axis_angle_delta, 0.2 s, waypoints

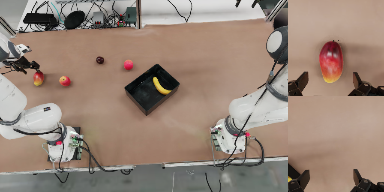R 579 -588 472, -5 2 -100, -6 -100 -1, 84. L 459 805 103, -1 0 -100, 14 -99 0, 84. Camera -249 9 1076, 44 -1 -90, -4 -100 -1

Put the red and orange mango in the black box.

left position: 0.1 0.1 -0.2; rotation: -0.49 -0.06 -0.87 0.2
